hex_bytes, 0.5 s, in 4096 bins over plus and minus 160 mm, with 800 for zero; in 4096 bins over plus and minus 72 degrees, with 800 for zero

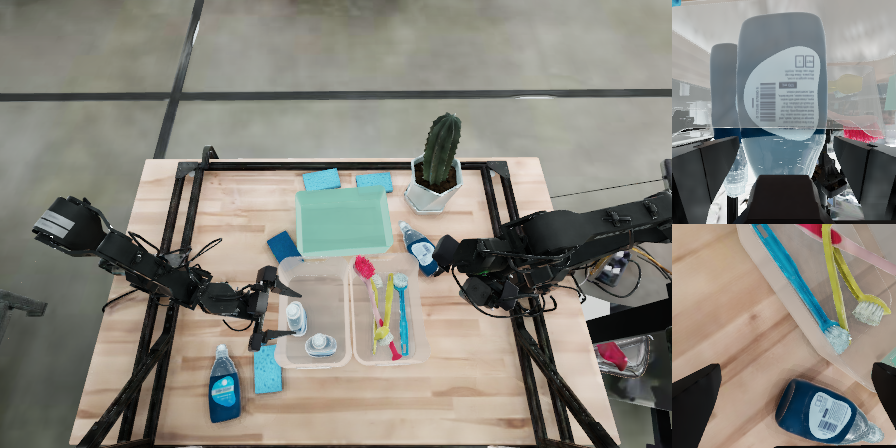R 247 757 211, -34 94 -7, -80 -25 54, 79. L -101 828 162, 93 36 -10, 11 0 99, 77. Camera 928, -1 91 42, 100 1 0

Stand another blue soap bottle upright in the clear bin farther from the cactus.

8008008008008008000197867BC65787F82D82C000
